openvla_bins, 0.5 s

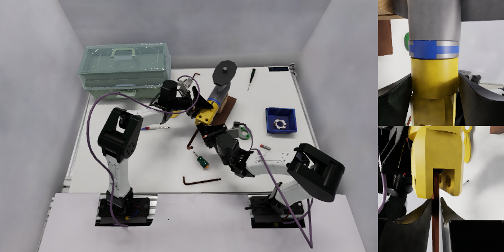R 48 5 912, -35 -69 64, 26 59 77, 11. L 82 -70 956, 95 -8 31, 25 -38 -89, 62. Camera 946, -2 -50 -87

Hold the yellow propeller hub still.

116 157 112 128 132 126 0 128 128 128 128 129 128 178
